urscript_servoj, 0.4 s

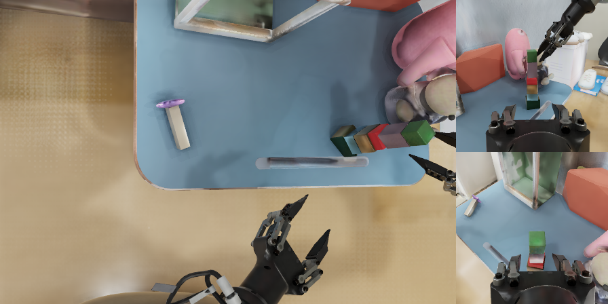R joints 44 16 -87 97 65 -30 -34, 533 -265 185, 39 51 -77, 79 -61 0, 54. L joints 34 -46 41 -125 -47 19 -31, 400 -95 161, 66 -66 -34, -71 -71 0, 61. Camera 402 280 716, 11 -38 -92, 14 -91 39
servoj([0.7761, 0.2868, -1.5140, 1.7004, 1.1329, -0.5291, -0.5848]) # right
rq_move(114) # right
servoj([0.5965, -0.8110, 0.7236, -2.1849, -0.8145, 0.3277, -0.5382]) # left
rq_move(93) # left

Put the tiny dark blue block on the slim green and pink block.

servoj([0.7484, 0.1602, -1.5523, 1.7900, 1.0845, -0.4786, -0.5536]) # right
rq_move(112) # right
rq_move(90) # left
